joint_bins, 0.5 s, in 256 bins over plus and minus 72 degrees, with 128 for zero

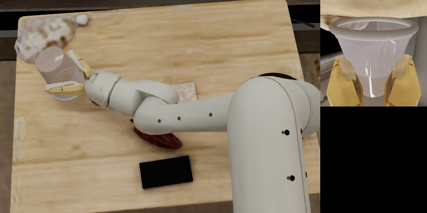R joints 1 69 47 84 -51 -33 -6, 667 234 93, 50 86 -11, -86 51 0, 98. Camera 159 15 1083, 37 -2 -93, -6 -100 0

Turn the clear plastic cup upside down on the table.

127 130 127 129 125 125 128 159
